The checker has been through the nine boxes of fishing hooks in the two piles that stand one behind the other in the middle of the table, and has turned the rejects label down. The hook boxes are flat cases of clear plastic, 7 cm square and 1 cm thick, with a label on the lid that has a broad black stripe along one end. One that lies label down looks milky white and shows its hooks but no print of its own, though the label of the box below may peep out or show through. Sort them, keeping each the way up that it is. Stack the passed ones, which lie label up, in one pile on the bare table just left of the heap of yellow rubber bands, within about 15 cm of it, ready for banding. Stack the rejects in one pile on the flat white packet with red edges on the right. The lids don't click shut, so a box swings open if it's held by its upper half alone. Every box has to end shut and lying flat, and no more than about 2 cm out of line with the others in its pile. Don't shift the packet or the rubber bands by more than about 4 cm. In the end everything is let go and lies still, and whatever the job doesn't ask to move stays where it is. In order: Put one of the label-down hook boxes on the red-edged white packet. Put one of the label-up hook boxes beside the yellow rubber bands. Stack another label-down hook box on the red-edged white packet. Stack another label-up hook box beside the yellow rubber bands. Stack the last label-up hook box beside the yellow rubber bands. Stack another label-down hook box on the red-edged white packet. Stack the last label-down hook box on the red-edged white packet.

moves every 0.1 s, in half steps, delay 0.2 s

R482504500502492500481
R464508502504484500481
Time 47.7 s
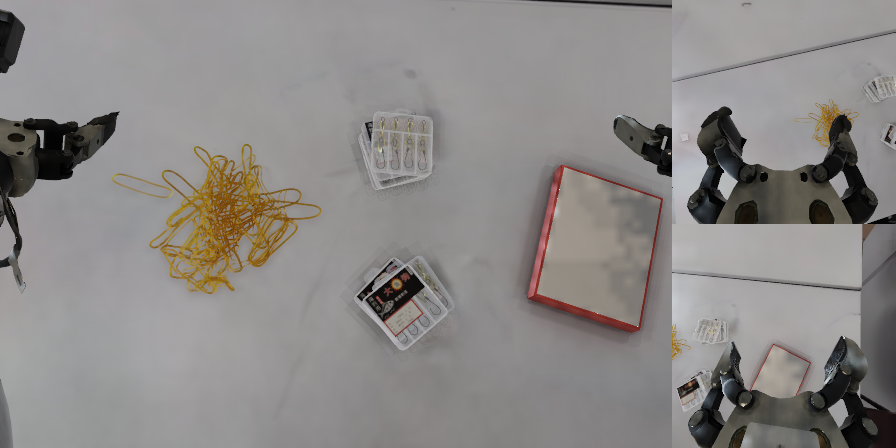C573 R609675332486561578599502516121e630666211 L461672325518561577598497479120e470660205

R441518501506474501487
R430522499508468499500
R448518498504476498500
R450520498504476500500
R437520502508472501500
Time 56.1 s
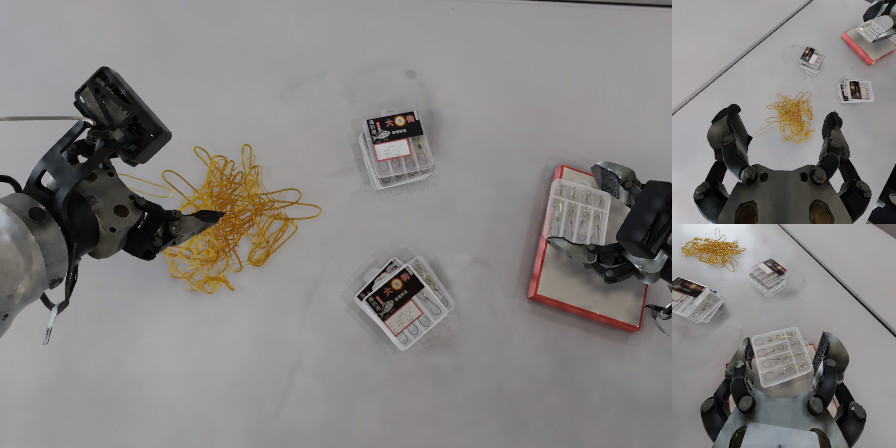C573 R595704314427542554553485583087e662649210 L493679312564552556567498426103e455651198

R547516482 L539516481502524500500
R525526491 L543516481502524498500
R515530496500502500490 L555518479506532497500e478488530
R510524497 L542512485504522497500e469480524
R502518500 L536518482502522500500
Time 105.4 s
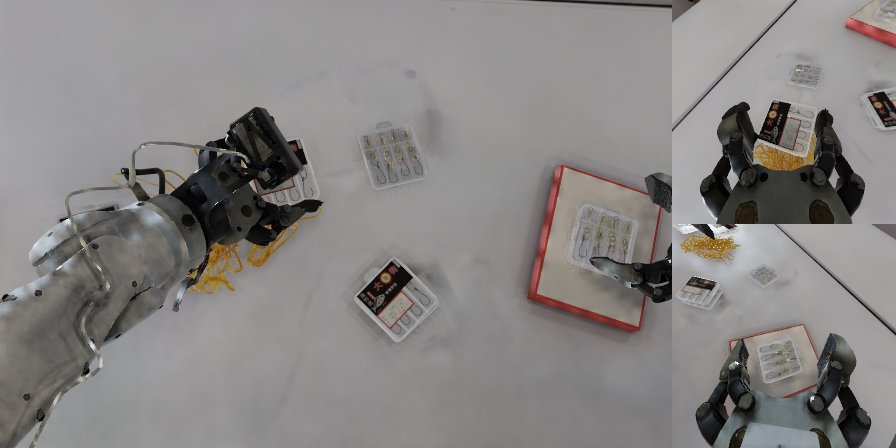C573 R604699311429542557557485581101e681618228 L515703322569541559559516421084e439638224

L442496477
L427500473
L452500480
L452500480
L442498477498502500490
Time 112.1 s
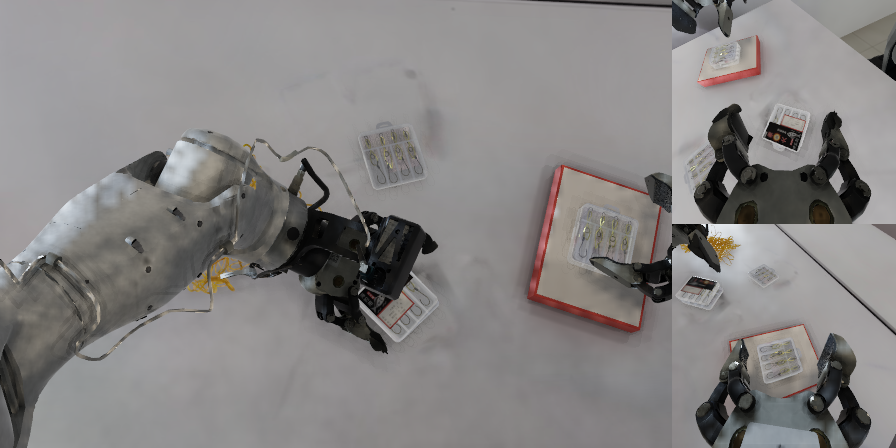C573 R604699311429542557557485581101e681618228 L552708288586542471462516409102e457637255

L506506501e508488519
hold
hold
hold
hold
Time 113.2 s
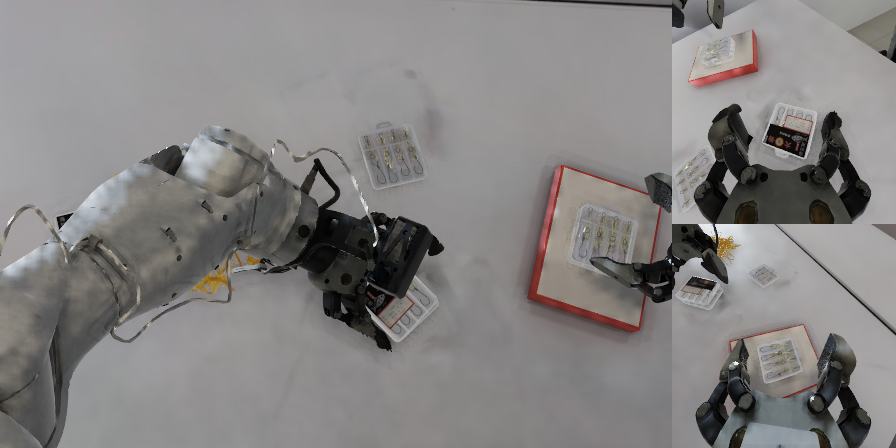C573 R604699311429542557557485581101e681618228 L554713290585542469459516410102e463637259

L500510498500502500491e509496509
L498504500500504500491
L500500502500500500494
hold
hold
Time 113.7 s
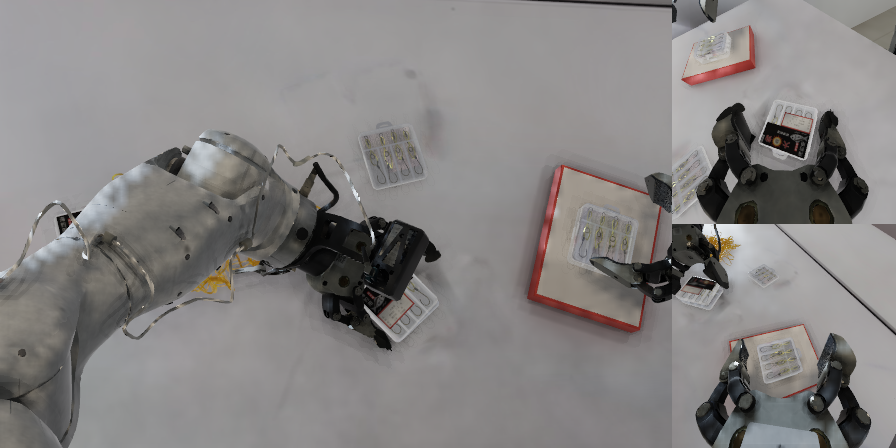C573 R604699311429542557557485581101e681618228 L554715289585541468458516410094e465637260

hold
L500500498500500500467
L500500498500500500467
L500502498500500500478
L500502500500500500479
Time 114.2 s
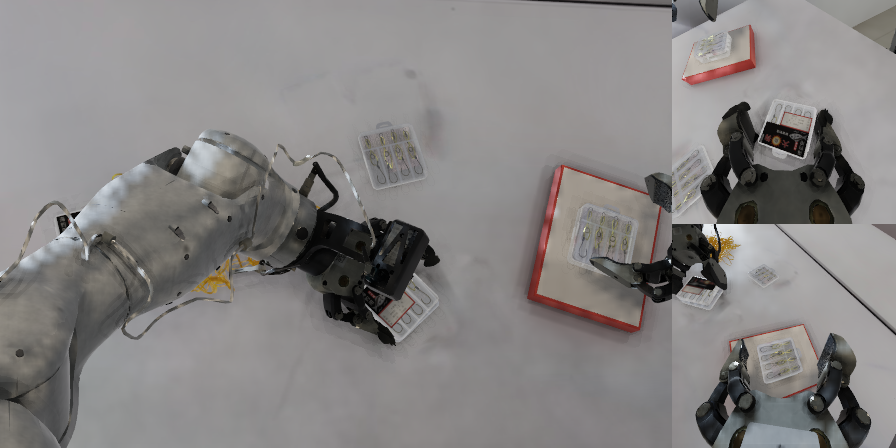C573 R604699311429542557557485581101e681618228 L554715289585542468458516410082e465637260

L500502500500500500479
L498502500500500500479
L498492500
L500482500
L502466500
L502452502
L502466504
L502484504
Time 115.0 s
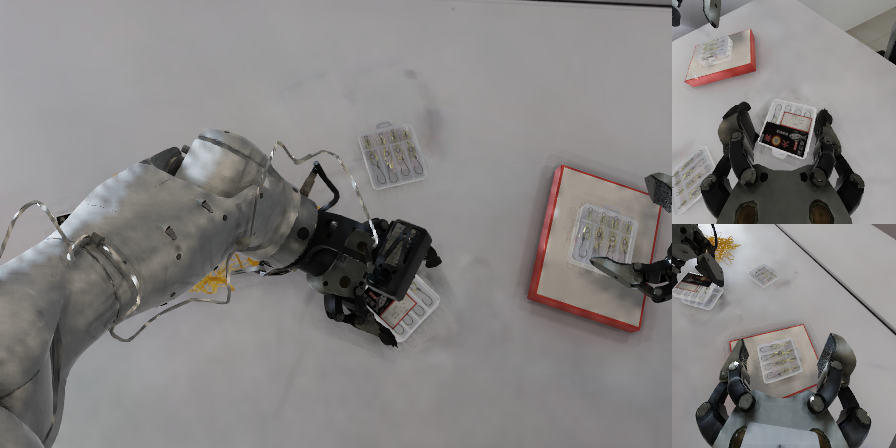C573 R604699311429542557557485581101e681618228 L553710289585542468459515410082e462636259

L502496502
L502496502
L502496502
L502496502
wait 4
R477502509500494500500 L475494505500492500490
R454502517500488500500 L452490510500482500490
R436498528502484500500 L432490512500476502490
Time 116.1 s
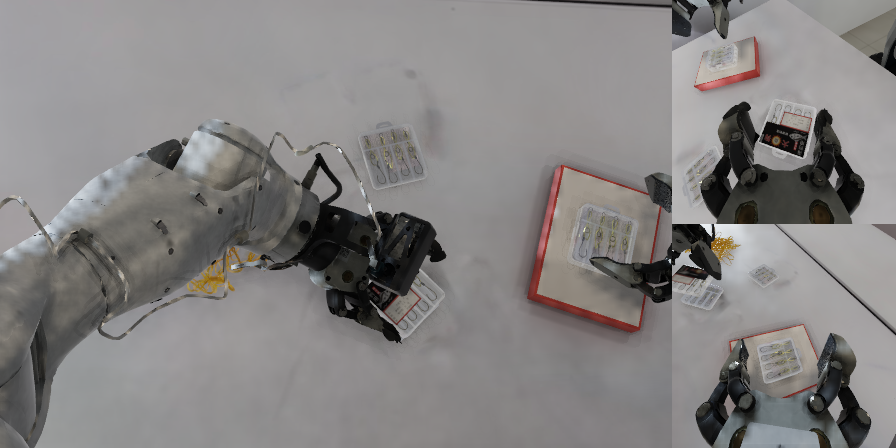C573 R603700311429543556555485582101e680620229 L553707290586541469460516410082e457634257

R434498532502482500500 L431488508500476500490
R429498534502482500500 L430488510500476500490
R457496523502490500500 L457494503498484500490
R457498523502490502500 L457494503500484500490
R445508525502486500500 L445492507500480498490e460476467
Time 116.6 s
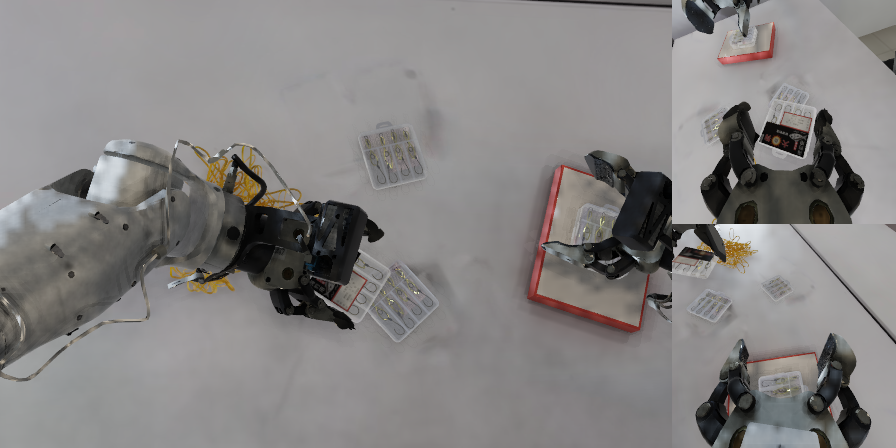C573 R587700317422542545543485589101e674629235 L537705293590542487479516404082e444630248

R428506531502482500500 L424494511500474500490
R453502520500488500500 L451498502498484502490
R457504521502490500500 L453496502498484502490
R445512521500486500500 L442492509500478500490
R430510526500482500500 L422496513500474500490
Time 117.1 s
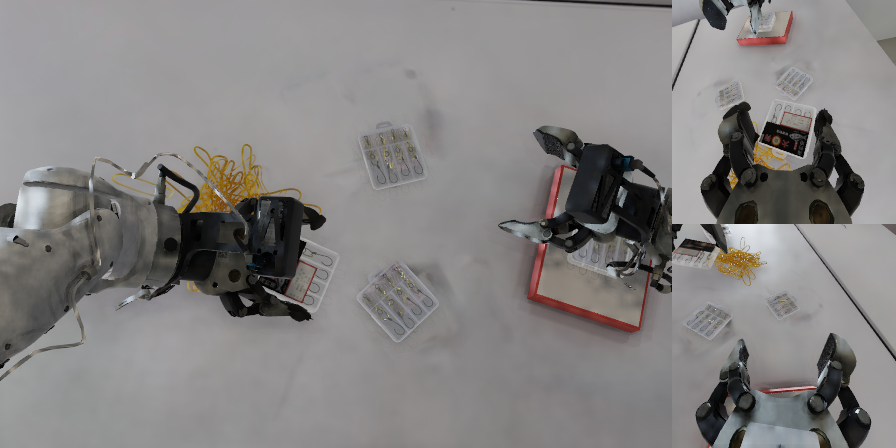C573 R576702322417542536533484593101e667636243 L524702296591541502495516401082e436625241

R457504521502488500500 L453500502500484500490
R466504518502492500500e467520520 L455498503500484500490
R462512515500490500500e461522523 L443494507498480500490
R449508520500488502500 L422498513498474502490
R470504514500492500500 L453500506500484500490
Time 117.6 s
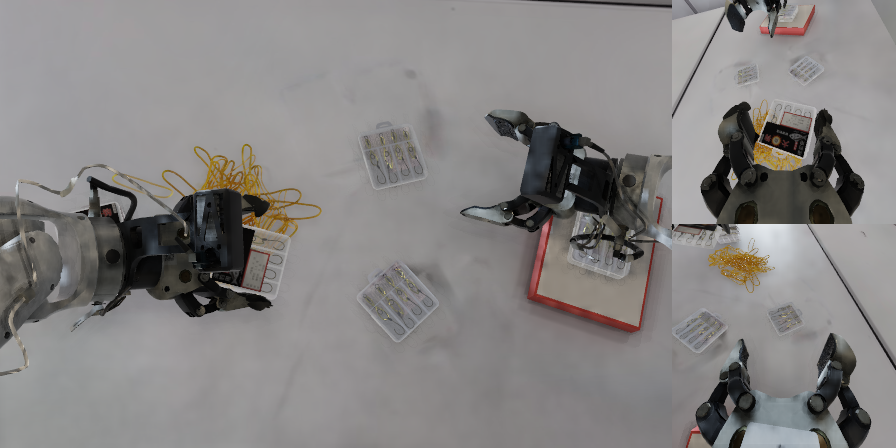C573 R563705326413542526521485596101e658641251 L509701299589541520514516402082e430620234

R476502513500494500500 L455502503500484500490
R474508511500492500500 L440498509500478500490
R464508512500492500500 L422500511500474502490
R477504509 L453500504500484500490
R483504508500496500500 L455502503498484500490
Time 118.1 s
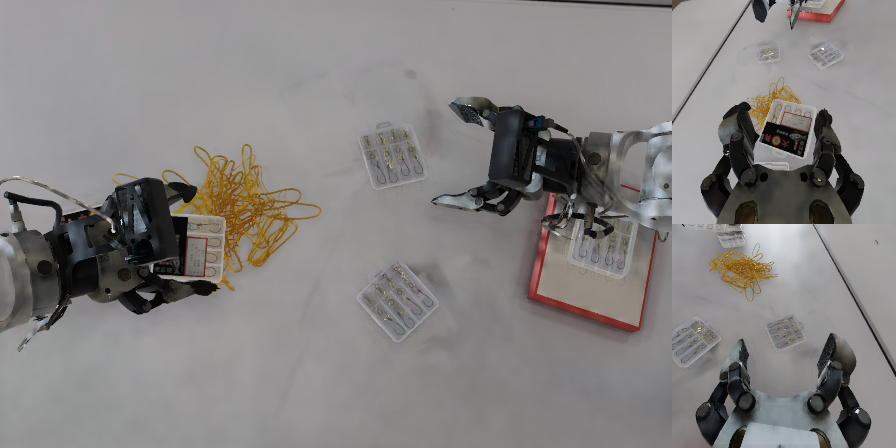C573 R556707329412542520515485598101e649644257 L493700302583542537533516407082e426616227

R481506508500494500500 L440500509498478500490
R475506507500492500500 L422502511500474502490e492488469
R477504509502494500500 L428504509500476502490e493494473
R481506510502496500500 L437508506500478500490
R483504506500496500500 L451508504500484500490
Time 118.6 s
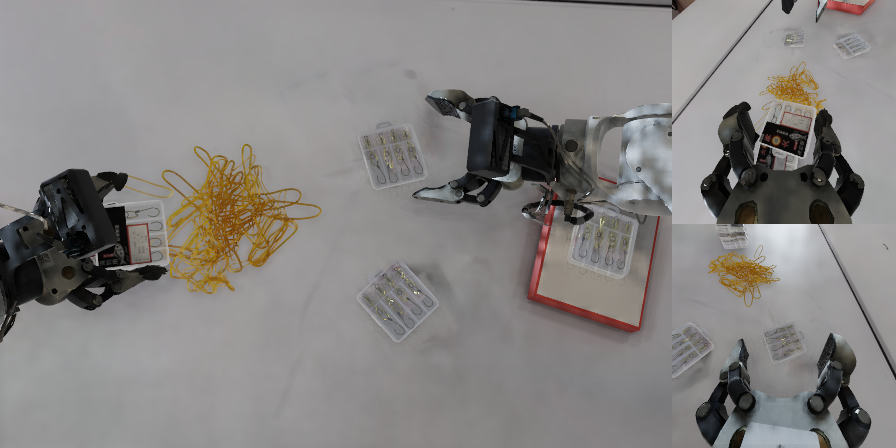C573 R551708331411542516510485598101e643644261 L479699305575541551549516415082e424613222

R485504504500496498500 L470518500500492502490
R485504504500496500500 L482526500500496502490
R488504503 L490524499
R490504503500496500500 L494522497
R490504503e488490517 L498520496
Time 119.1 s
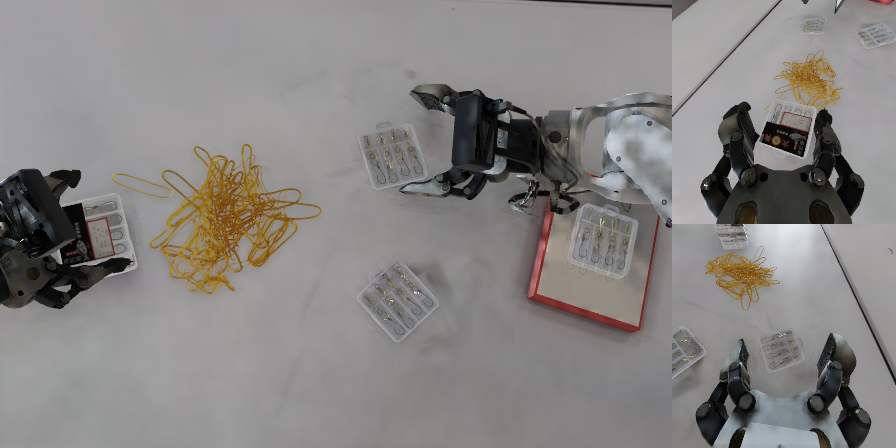C573 R547709333410542514508485599101e639644264 L472703306571542557556517419082e424614221

R491502505e490488515 L500518496
R491504505500496498500 L498516496498498500521
R489504505 L498514496498498500521
R487506505 L498512496500500500517
R488508503500496500500 L498508496
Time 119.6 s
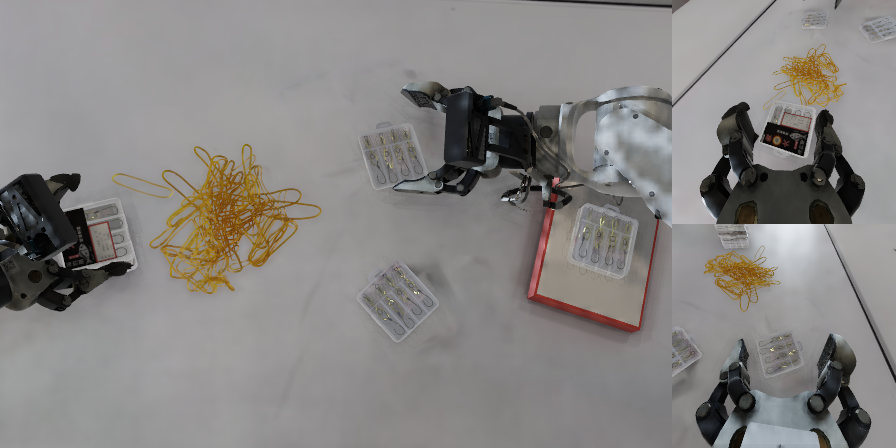C573 R545710333410542511505485599101e636643266 L472706306570542557557516419098e425616222

R492506501 L497504496
R498502502 L498504496
L498504496
L498504496
L498504498
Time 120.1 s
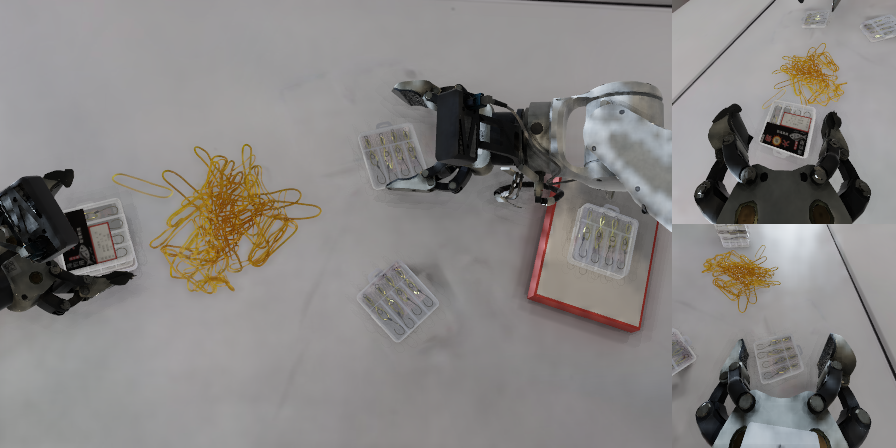C573 R544711334410542510504485599101e633643268 L472707306571541557556516419101e425617222

hold
hold
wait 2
R498512500500502500500 L500490500
R498524500500506500500 L500480500
R498530498 L500464500
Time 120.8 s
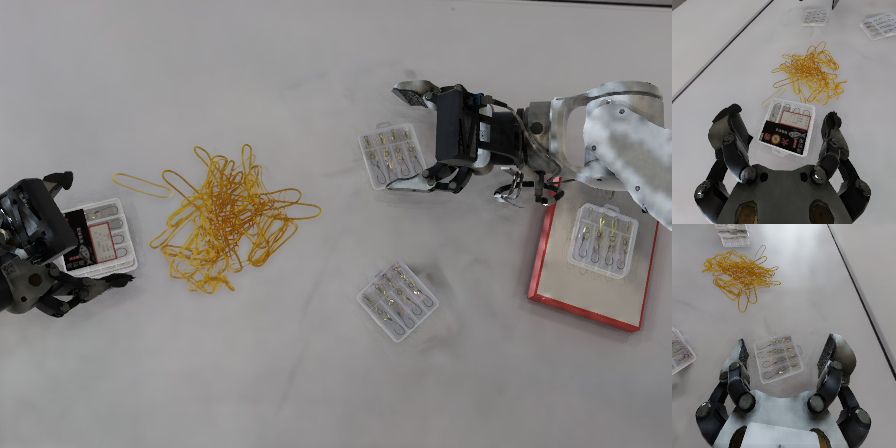C573 R544711334410542510504484599101e632643268 L472707306571542557556516419101e425615221

R501528494 L500450502
R500520498 L500450504
R500518498 L502454504
R500514498 L502474504
R500514498 L502488504
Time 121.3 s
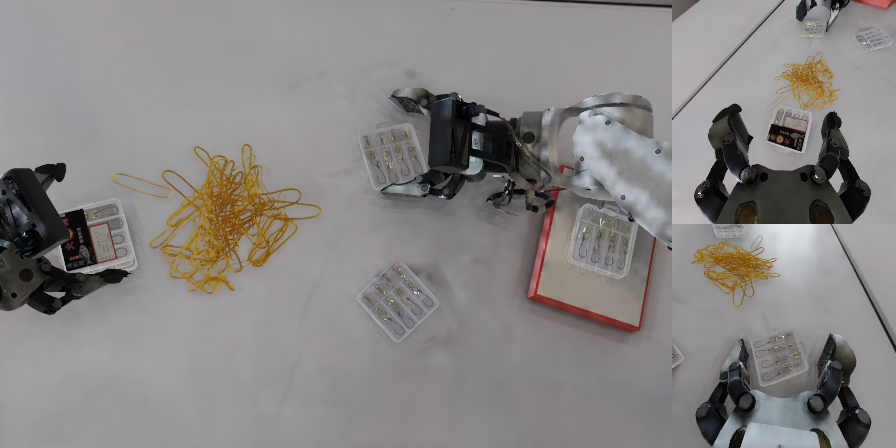C573 R544716334410542512506485599101e629645267 L472697305570542557556516419101e423610219

R500510498500502500492 L502496502
R500506498500502500492 L502496502
R500502496500500500494 L502496502
R502502498 L500498502
R502502500
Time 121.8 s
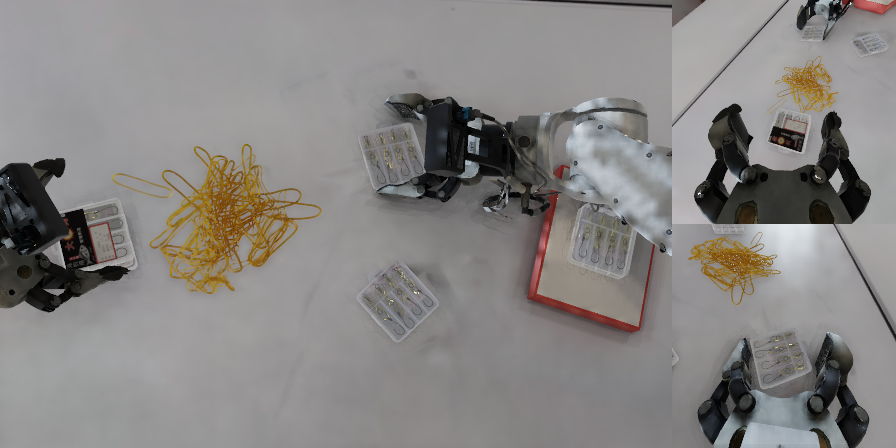C573 R543718334410542512506484599094e627645268 L472696305571542557556516419101e422608219

hold
hold
R502502500500500500466
R502502500500500500466
R502502500500500500473
R500502500500500498473
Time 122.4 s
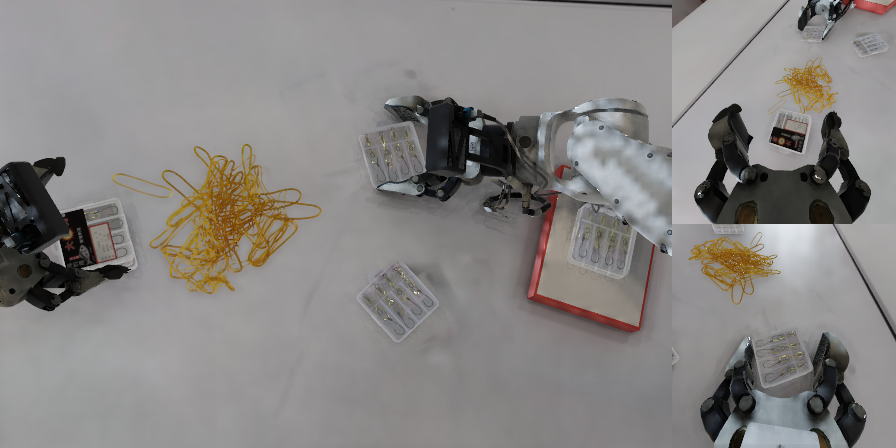C573 R544718334410541512506484599087e627645267 L472696306571542557556516419101e422608219

R500502500500500498473
R500492498
R502484498
R502478500
R498474502
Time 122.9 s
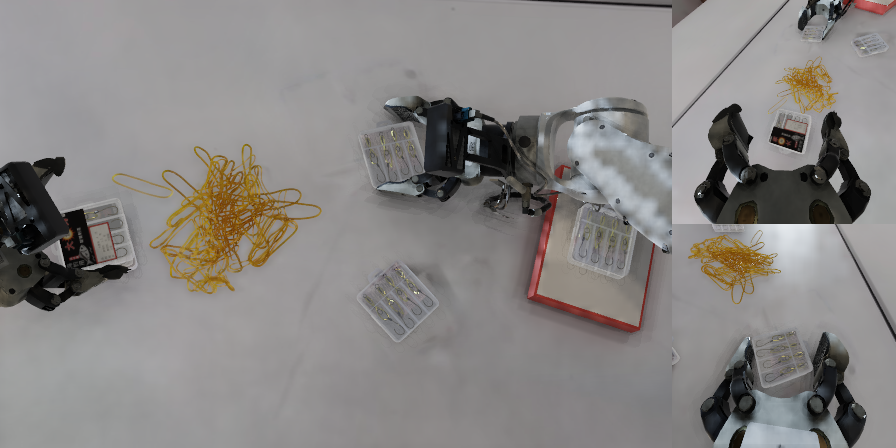C573 R544718333411543512506484599087e629645267 L472696306571542557556516419101e422608219

R496474502
R496476502
R496476502
R498476504
R498482504
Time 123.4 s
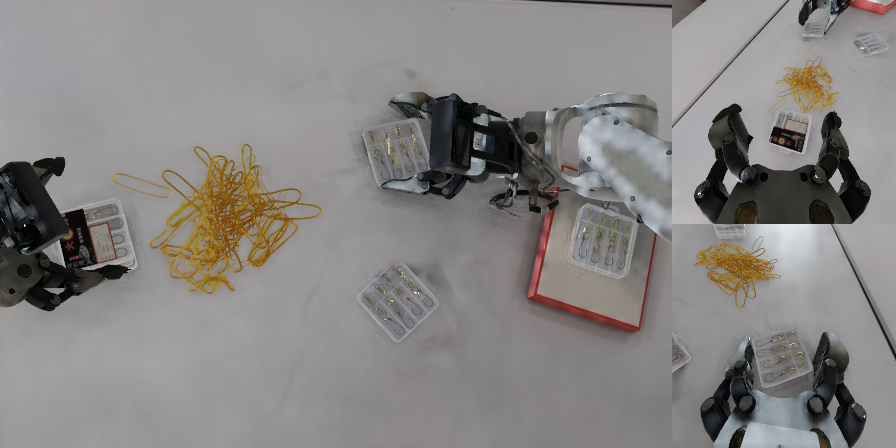C573 R544714333411543512506484599087e633644267 L472696306571542557556516419101e422608219

R498486504
R496488503e503490508
R498490504e503490508
R498492502
R498492504
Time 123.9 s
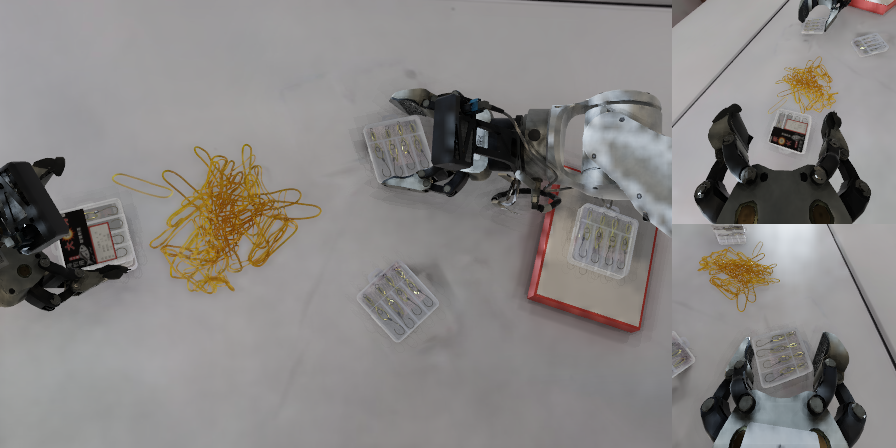C573 R544712333411543512506485599087e634643267 L472696306571542557556516419101e422608219

R498494502
hold
hold
hold
hold
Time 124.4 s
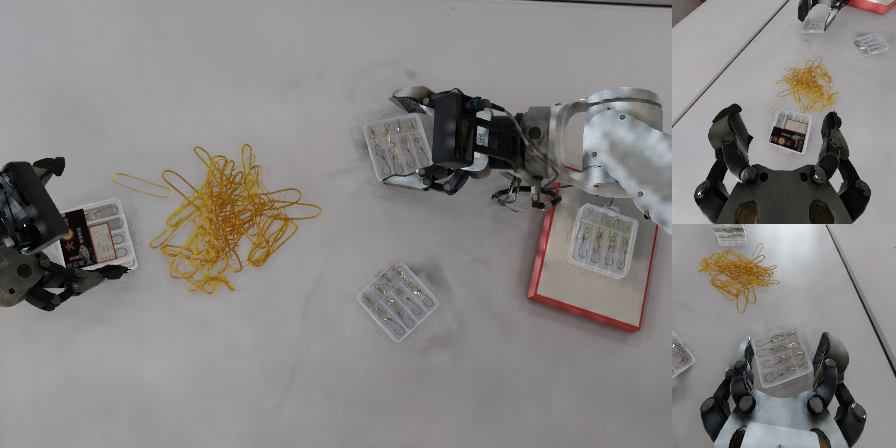C573 R544711334410542512506484599087e635643267 L472696306571542557556516419101e422608219

hold
R521492492500506500490
R540486485500510500490
R559486477498514500490
R564482472498516502490
R562482471500516502490
